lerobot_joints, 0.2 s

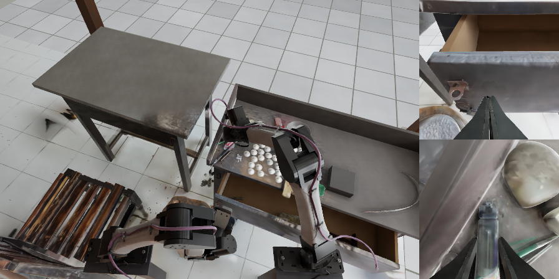R joints 28 132 89 -11 4 13, 502 -64 22, 55 20 -81, 24 -97 -7, 21. L joints -85 142 43 56 -58 -39, 171 -42 -54, 88 -31 -37, -34 -94 -1, 0. Camera -122 1 881, 57 3 -82, 4 -100 0
{"right_j1.pos": 27.5, "right_j2.pos": 132.3, "right_j3.pos": 89.2, "right_j4.pos": -10.8, "right_j5.pos": 4.4, "right_j6.pos": 13.4, "right_grip.pos": 24, "left_j1.pos": -85.3, "left_j2.pos": 142.4, "left_j3.pos": 42.8, "left_j4.pos": 55.8, "left_j5.pos": -58.1, "left_j6.pos": -38.7, "left_grip.pos": 0}

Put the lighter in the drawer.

{"right_j1.pos": 26.7, "right_j2.pos": 120.3, "right_j3.pos": 88.0, "right_j4.pos": -20.4, "right_j5.pos": 0.4, "right_j6.pos": 8.6, "right_grip.pos": 0, "left_j1.pos": -85.3, "left_j2.pos": 142.4, "left_j3.pos": 42.8, "left_j4.pos": 55.8, "left_j5.pos": -58.1, "left_j6.pos": -38.7, "left_grip.pos": 0}
